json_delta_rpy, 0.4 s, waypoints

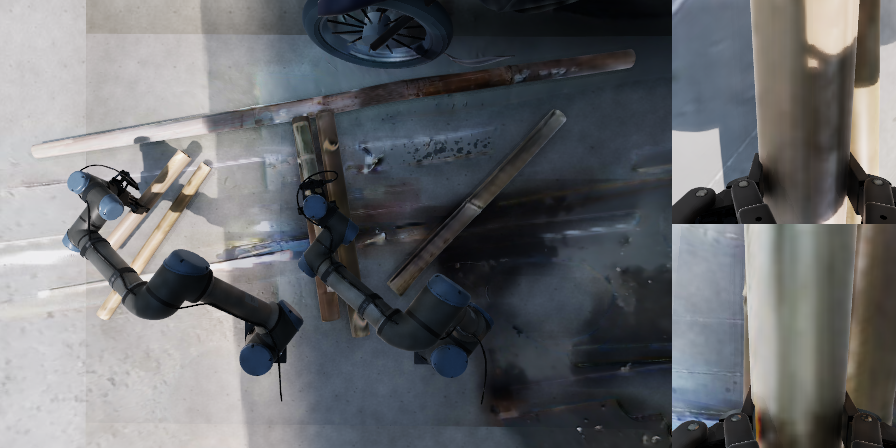R 523 130 152, 2 1 -100, 21 -98 -1, 50. L 527 815 95, -22 -26 -94, -60 -73 34, 53. Camera 480 58 1801, -1 0 -100, 1 -100 0

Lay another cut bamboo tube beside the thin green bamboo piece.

{"right": {"position": {"x": -0.1, "y": 159.3, "z": -32.8}, "rotation": {"roll": -0.6, "pitch": 0.8, "yaw": -2.2}, "grip": 0.12}, "left": {"position": {"x": 1.1, "y": 0.0, "z": 2.4}, "rotation": {"roll": 0.2, "pitch": -0.1, "yaw": 0.0}, "grip": 0.14}}
